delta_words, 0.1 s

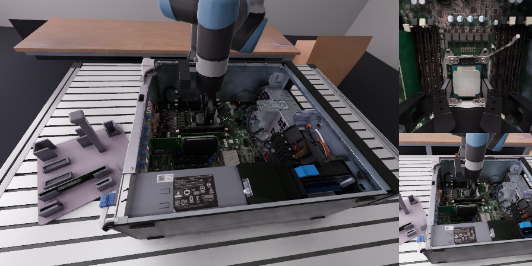R 45 366 374, 1 100 0, -10 0 99, 47. Camera 414, 6 78 63, 100 -7 0

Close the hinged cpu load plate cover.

R up 5 open 9
